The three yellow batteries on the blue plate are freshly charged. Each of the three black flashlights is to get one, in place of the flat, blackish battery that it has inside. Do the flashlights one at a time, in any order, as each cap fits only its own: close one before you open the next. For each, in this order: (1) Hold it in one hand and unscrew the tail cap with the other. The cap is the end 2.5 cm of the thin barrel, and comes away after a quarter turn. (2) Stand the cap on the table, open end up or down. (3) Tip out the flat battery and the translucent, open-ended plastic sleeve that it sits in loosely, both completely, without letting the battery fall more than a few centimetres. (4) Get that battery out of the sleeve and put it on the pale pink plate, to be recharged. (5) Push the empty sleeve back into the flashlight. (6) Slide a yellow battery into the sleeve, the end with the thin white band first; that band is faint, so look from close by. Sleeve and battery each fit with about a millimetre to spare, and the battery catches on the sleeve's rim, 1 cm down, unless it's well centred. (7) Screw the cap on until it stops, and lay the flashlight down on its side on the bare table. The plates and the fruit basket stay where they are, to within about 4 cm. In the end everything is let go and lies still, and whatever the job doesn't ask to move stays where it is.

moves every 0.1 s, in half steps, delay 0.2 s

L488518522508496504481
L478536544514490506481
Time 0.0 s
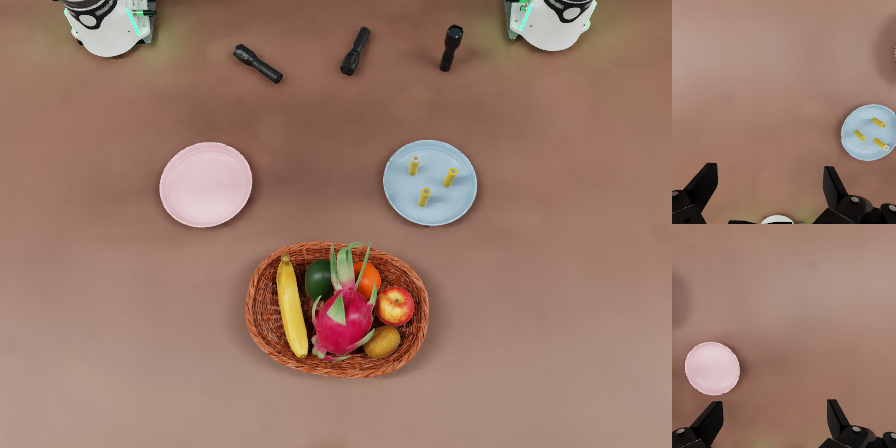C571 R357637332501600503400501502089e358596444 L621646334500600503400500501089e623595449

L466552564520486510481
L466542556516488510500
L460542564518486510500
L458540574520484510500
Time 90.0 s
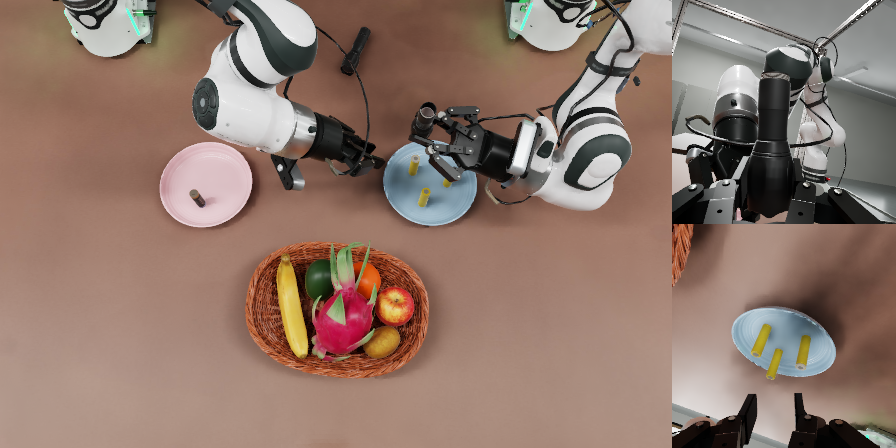C571 R515721360570571510463523590036e391617417 L529695361408469522529481594038e617616408

R578548484526552498500
R578550484526552496500
R576550484526550496500
R564542488520536496500
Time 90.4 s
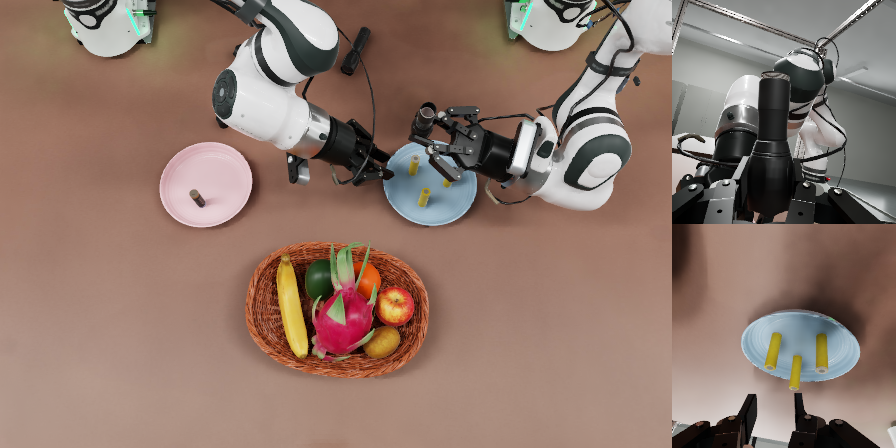C571 R521726357570571498489513598036e397622416 L529695361408469522529481594038e617616408

R558540490516526496500
R552538492512518496500
R548536494510514496500
R546534496508512496500
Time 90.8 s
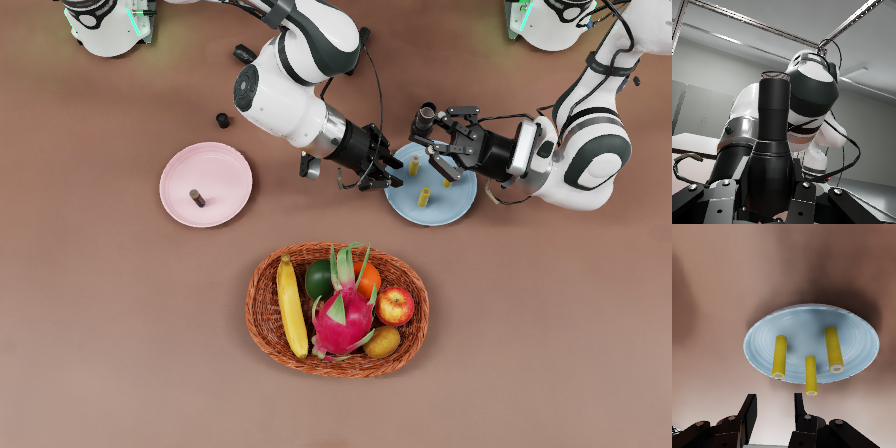C571 R526731355569572491506506600036e403627416 L529695361408469522529481594038e617616408

R546534500508510496500
R544532502508510496500
R544532502508510496500
R542532502508510496500
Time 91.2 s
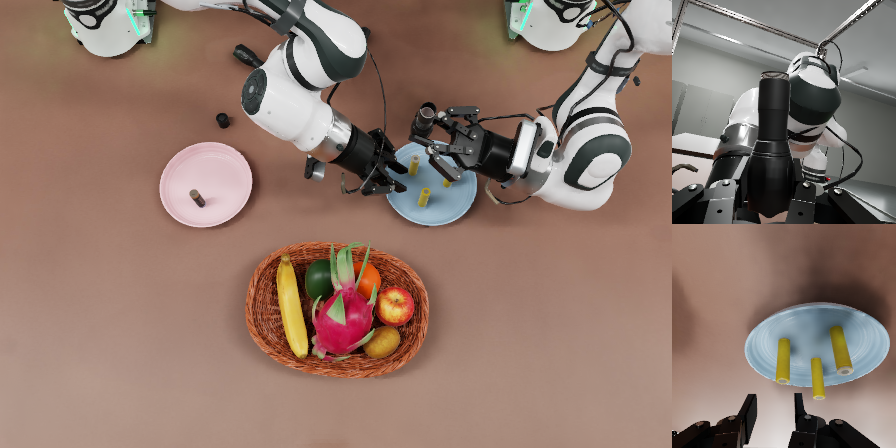C571 R528734354569572490511504599036e406630416 L529695361408469522529481594038e617616408

R540528502506508496500
R536524504506506496500
R534520504504504496500
R532516504504504496500
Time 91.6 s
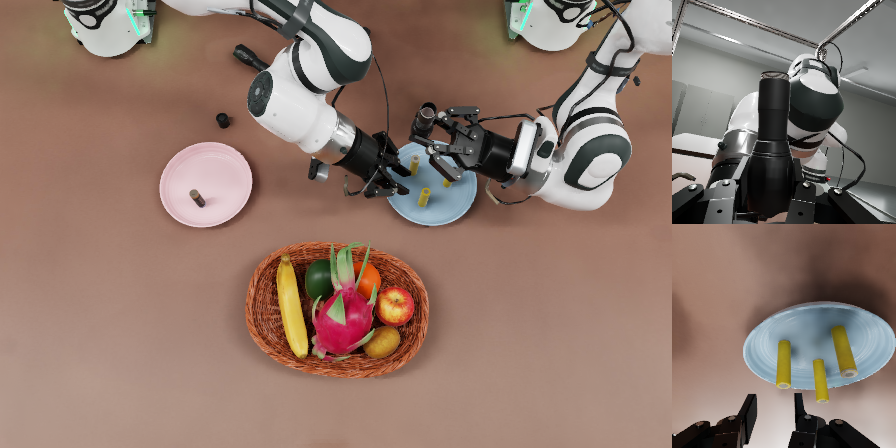C571 R530736353569572489514502599036e408632415 L529695361408469522529481594038e617616408

R530514506504504496500
R530514508504504496500
R528514508
R520512504
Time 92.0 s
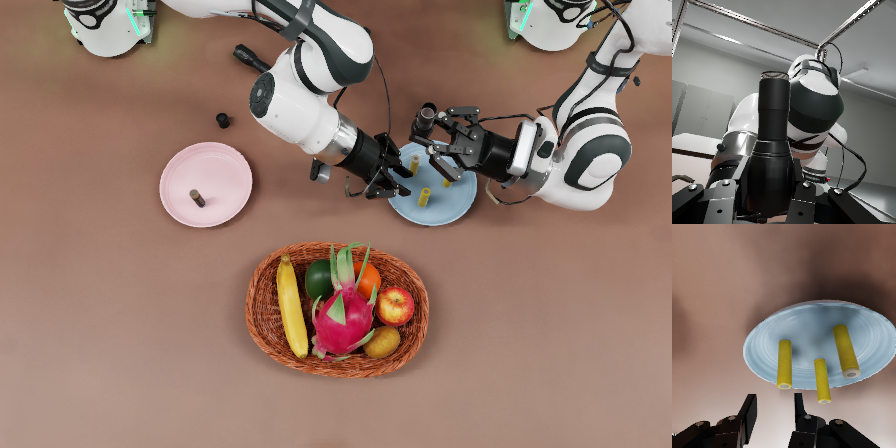C571 R531737353569571488515502599036e409633415 L529695361408469522529481594038e617617408

R512506500
R504500498
R498494498
R496492500
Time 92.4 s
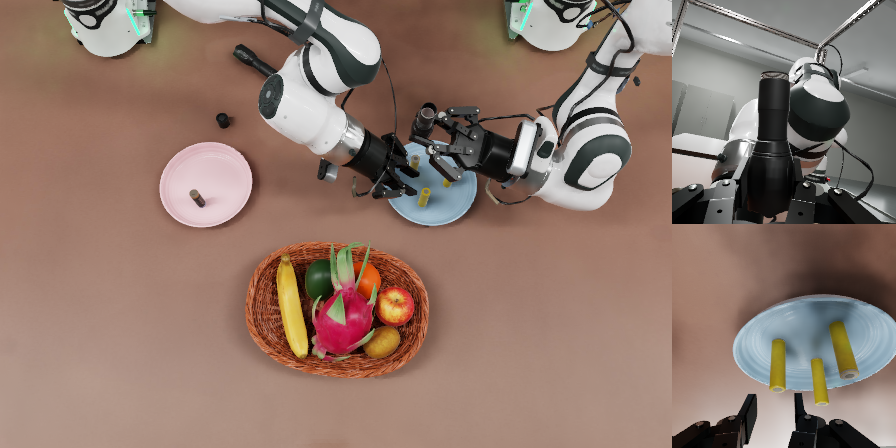C571 R534739354570571488516500599036e411636415 L529695361408469522529481594038e617617408

R494494502
R494496502
R494496504
R494498504
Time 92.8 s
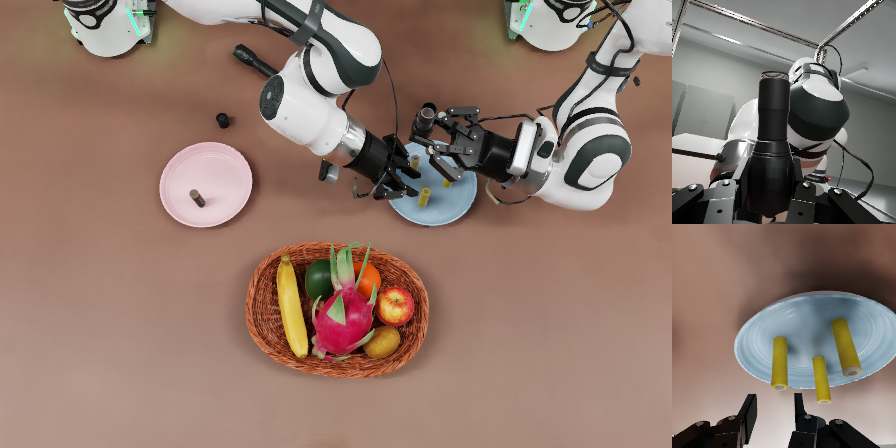C571 R535739353570570488517500599036e411636414 L529695361408469522529481594038e617617408

R494498504
R494498504
R494498504
R508516504
R518528502
R528538502
R530540500
R532540494
R532538486
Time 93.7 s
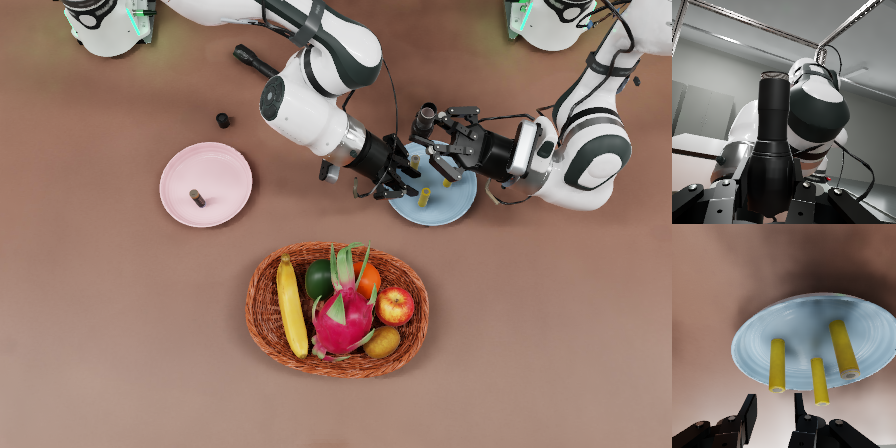C571 R535740354570571489516500599036e411637414 L529695361408469522529481594038e617617408

R528530484
R528530484
R528530486
R526528486
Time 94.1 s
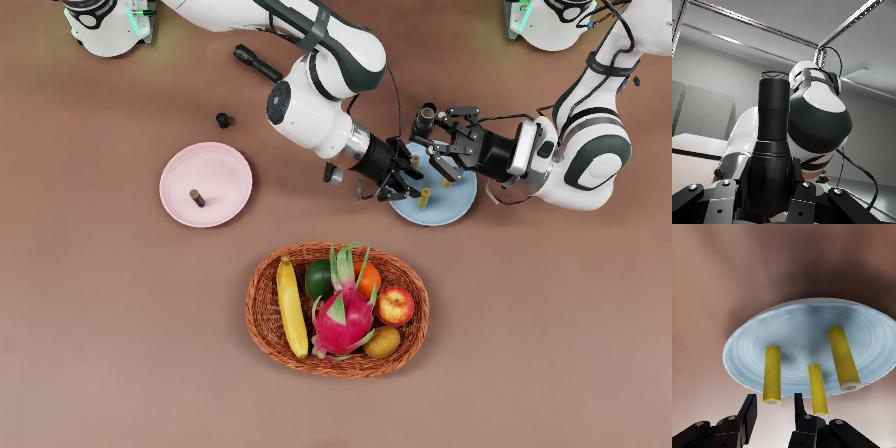C571 R537744355570571489516499599036e413640414 L529695361408469522529481594038e617617408

R526530486
R526532486
R528532486
R526528488
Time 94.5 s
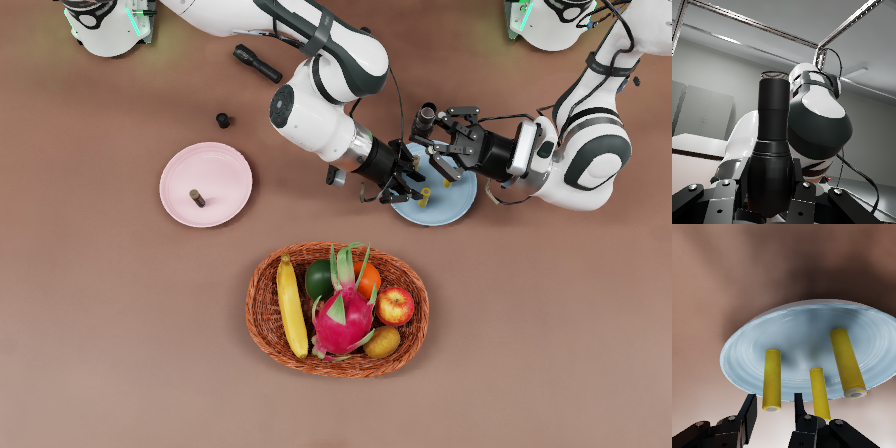C571 R538746354570571489517499599036e414642414 L529695361408469522529481594038e617617408

R522522488
R520518488
R518514488
R516514488
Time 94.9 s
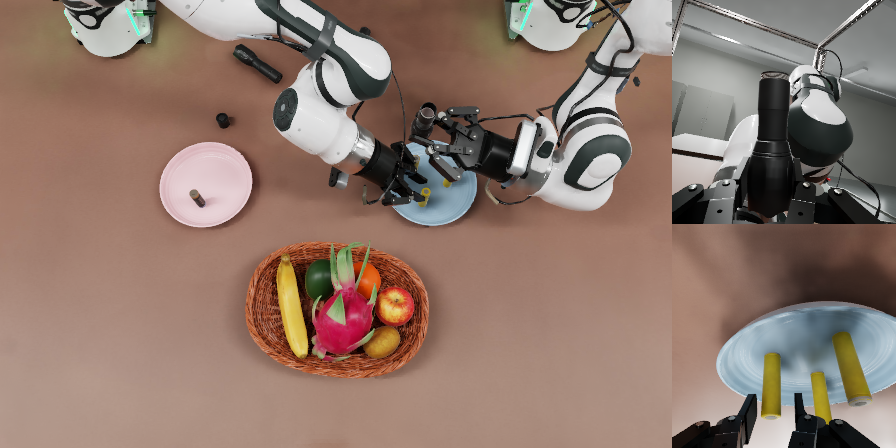C571 R539748354570570489517499599036e415645414 L529695361408469522529481594038e617617408

R516514490
R514516494
R512512496
R508508498
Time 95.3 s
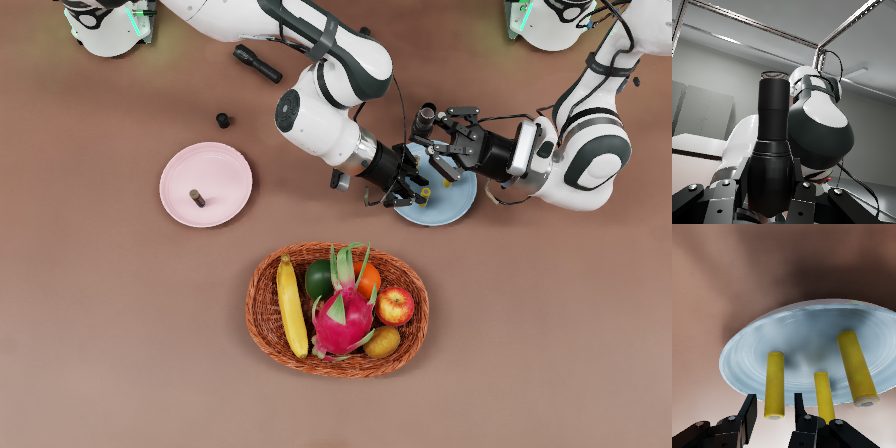C571 R540748353570571488517500599036e416646414 L529695361408469522529481594038e617617408

R502500498
R500496498
R496494500
R496496500
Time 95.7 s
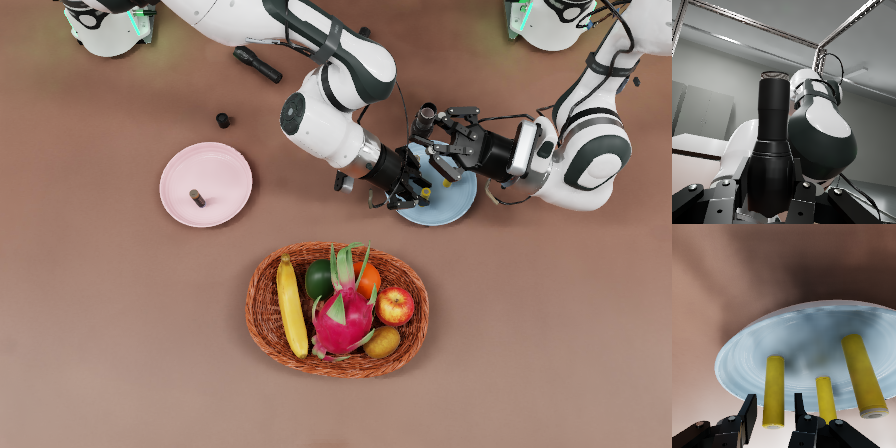C571 R542750353570571488516501599036e417648414 L529695361408469522529481594038e617617408

R496498502
R496498502
R496498502
R496498502
R494498502
R494498502
R496498502502498502464
R496498504502498502464
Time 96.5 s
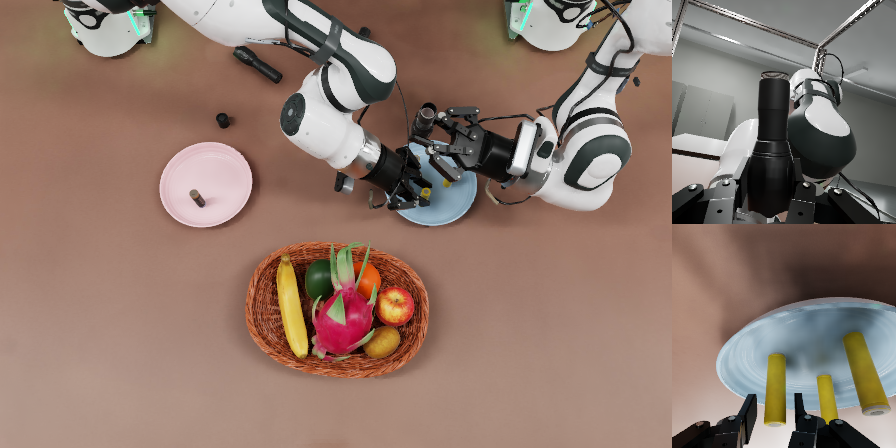C571 R542750352570570488516501599036e417648414 L529695361408469522529481594038e617617408

R496496504500500502466
R496496502500500500481
R498496504500500500481
R498496504500500500481
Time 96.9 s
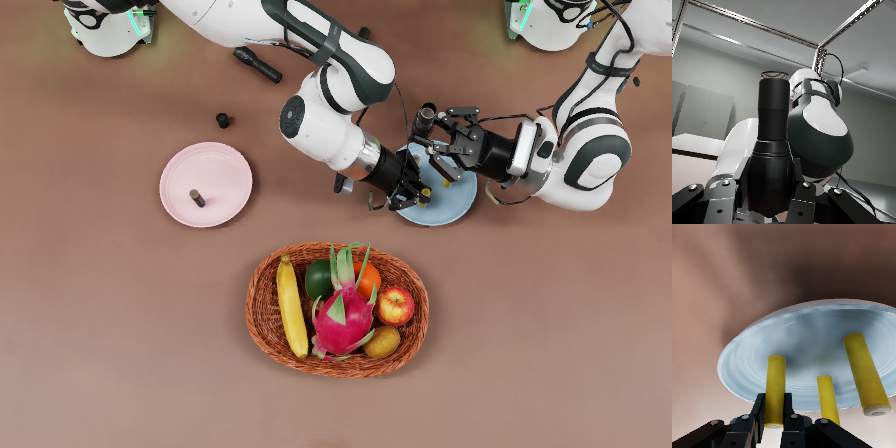C571 R542750352570571489516500599019e417648414 L529695361408469522529481594038e617617408

R498498504
R498498504
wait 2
R498470500
R496440500
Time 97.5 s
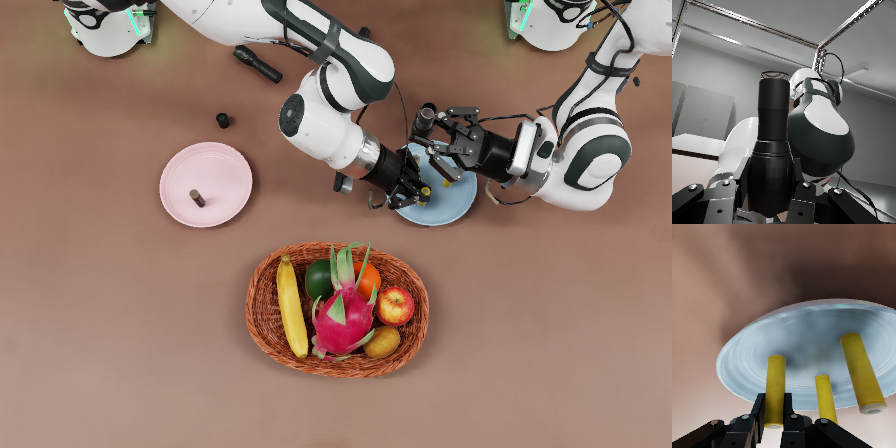C571 R542750353570571489515500599019e417647414 L529695361408469522529481594038e617617408

R496414500
R494426502
R476428512
R460436522500502504490
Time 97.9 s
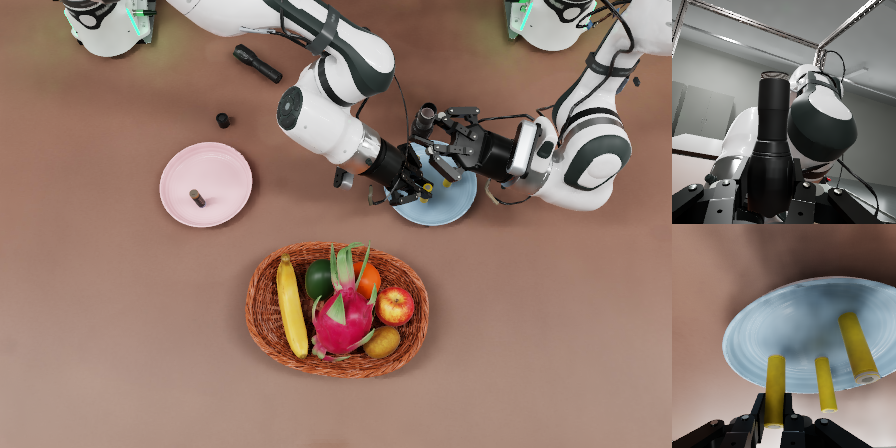C571 R542742352571570489516500599019e416643415 L529695361408469522529481594038e617617408

R446436528
R454450522
R444448522
R438448524502506500490
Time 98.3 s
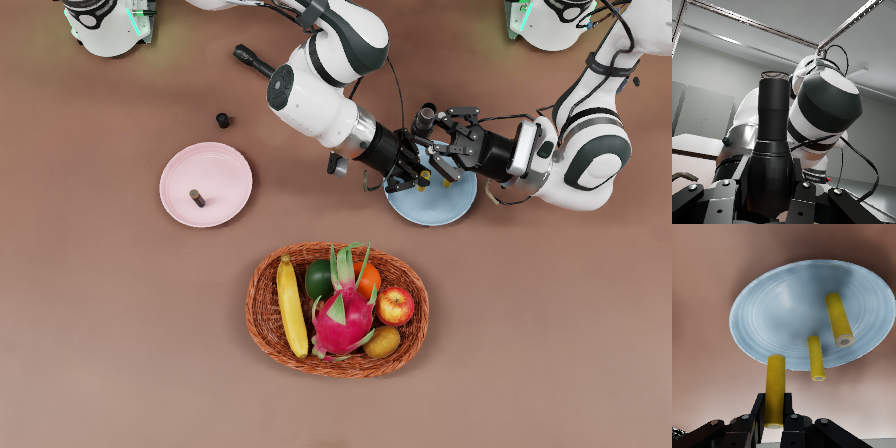C571 R538732355570570488516501599019e412633419 L529695361408469522529481594038e617617408

R430444530502506500490
R444456526
R442450530
R438446530498502498490
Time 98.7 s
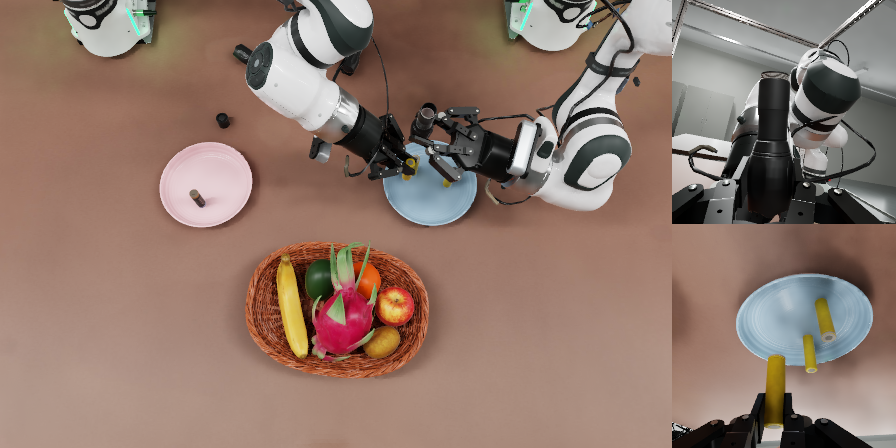C571 R530724357569571487519500598019e406624422 L529695361408469522529481594038e617617408

R432440532
R448450526
R446446528498502498490
R444442530
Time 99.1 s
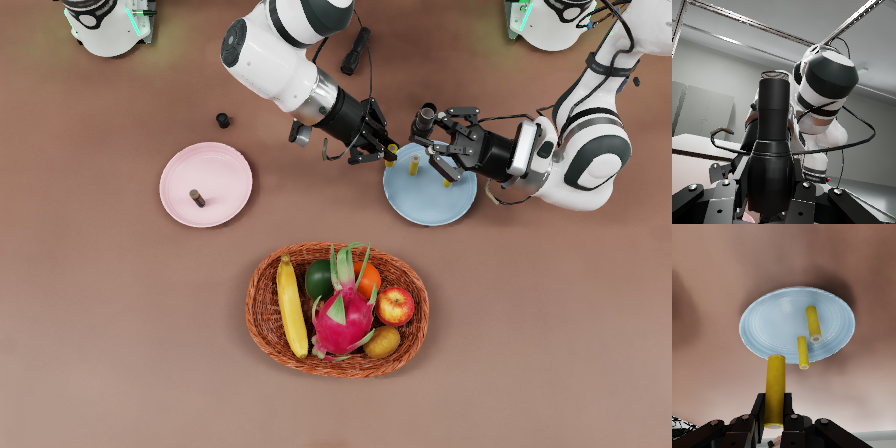C571 R521718361569571486520500598019e399615426 L529695361408469522529481594038e617617408

R438436534
R452446528
R450442530500500496490
R448438532
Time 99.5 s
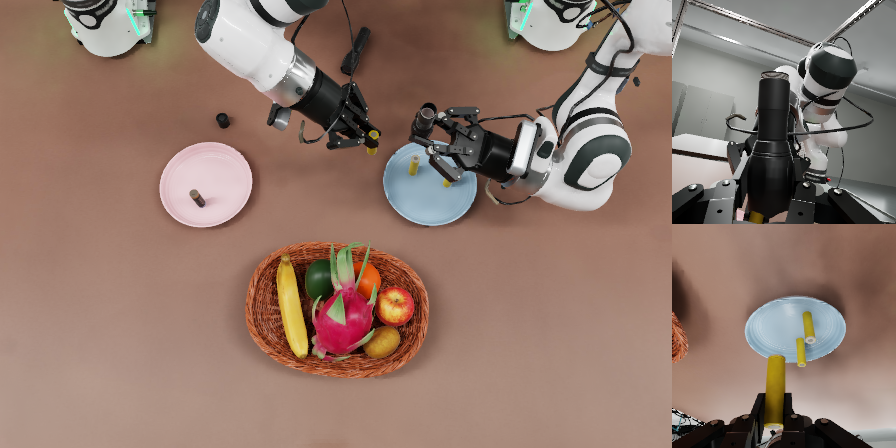C571 R512711365568572484522500597019e392608432 L529695361408469522529481594038e617617408

R442432536
R456442530500500496490
R456434530
R456428530502502494490
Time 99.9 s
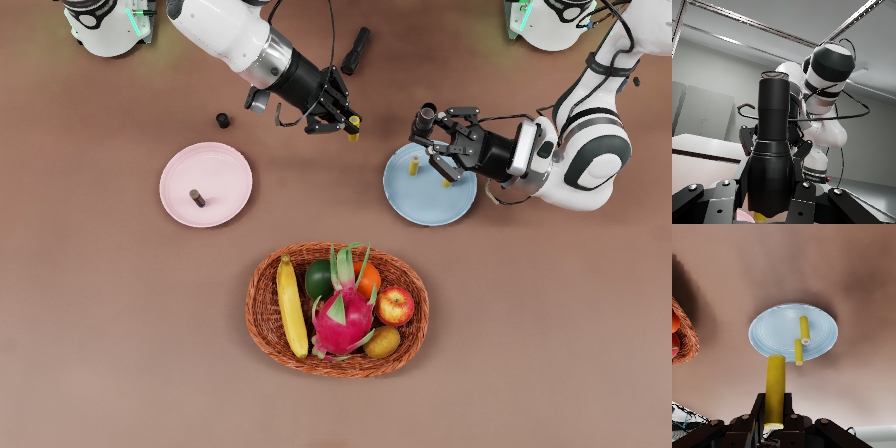C571 R503704368567572483523501597019e385602440 L529695361408469522529481594038e617617408

R452418532502502494490
R464430524502502494490
R466420518
R470414514502502496490
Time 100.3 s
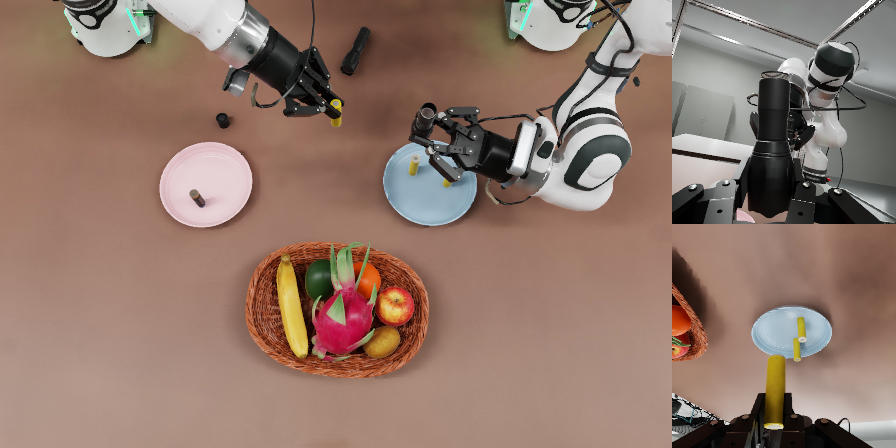C571 R496696372567572482525501597019e378598449 L529695361408469522529481594038e617617408

R470404508
R480420506
R480414504 L472502508
R480410504500500498490 L446502518
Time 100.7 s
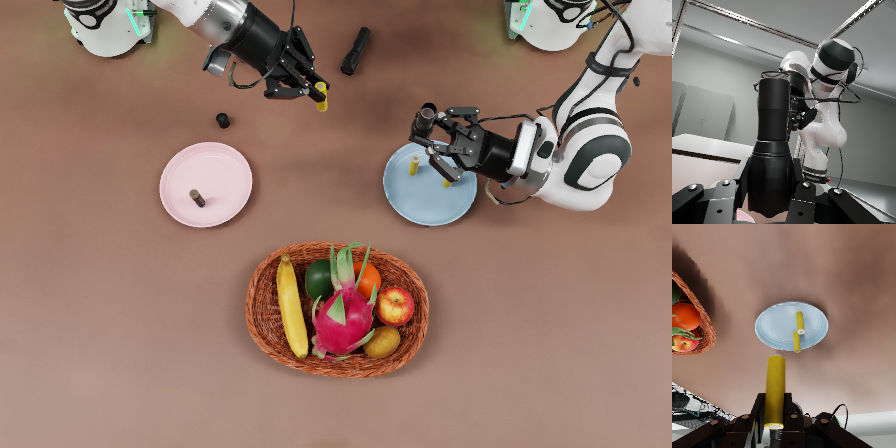C571 R490686373568571481527500596019e371595459 L529695361408469522529481594038e617617408

R478400500 L422502526
R484416500 L432504526
R482412502498500498490 L430504528
R482408502 L430506528
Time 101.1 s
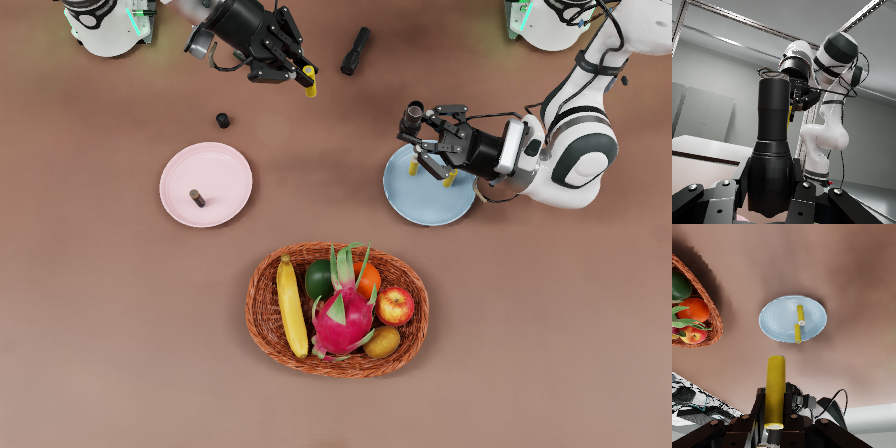C571 R486675373568571481528499596019e366594466 L523694362408468522529481594038e615617408

R478398500498502500490 L422506528
R486412500 L438506526
R488440500 L432506528
R492468498 L428506528
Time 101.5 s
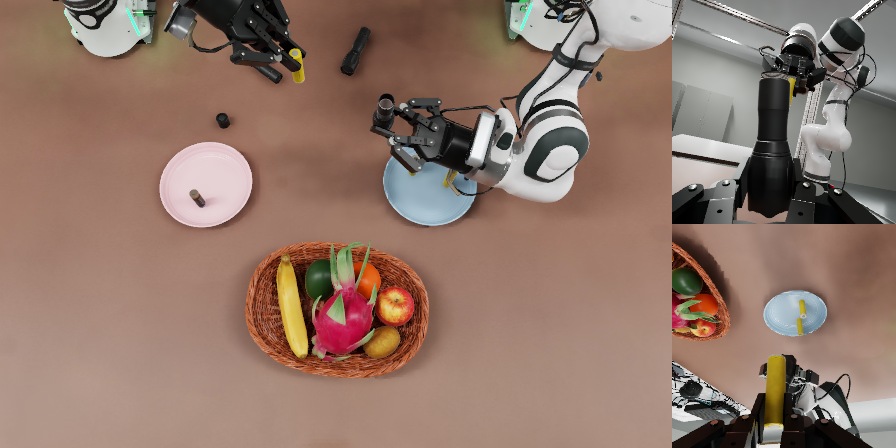C571 R481665373567571479530500596019e363595473 L512694365408468522529480593038e611617409

R490490496 L418506528
R494494496 L408506532
R502488498 L404506532
R508478500498496498490 L408506528
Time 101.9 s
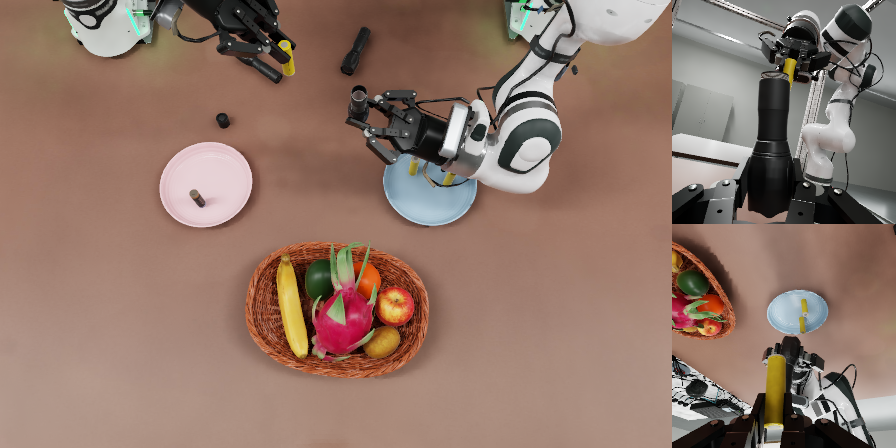C571 R478663373567571479531500595019e361595477 L501694369408468521529479594038e607617409

R512474500496494496490 L432506518
R514472500496494496490 L444508512
R514472500496494496490 L452508508
R514474500498494496490 L456506506
